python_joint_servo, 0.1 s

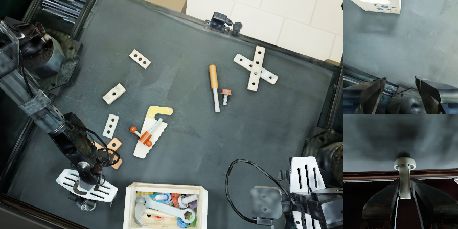R joints -36 20 25 -62 36 -76, 351 -163 47, 65 1 -76, 0 100 1, 12. L joints 33 -24 28 -1 80 11, 132 266 209, 3 -8 -100, -93 -38 1, 47. Camera 153 18 779, -17 -7 -98, -35 94 0
right.servo_j([-0.623, 0.342, 0.435, -1.080, 0.625, -1.320])
right.gripper.move(0.012)
left.servo_j([0.578, -0.414, 0.496, -0.023, 1.398, 0.185])
left.gripper.move(0.047)

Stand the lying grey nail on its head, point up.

right.servo_j([-0.626, 0.362, 0.442, -1.095, 0.614, -1.302])
right.gripper.move(0.000)
left.gripper.move(0.048)
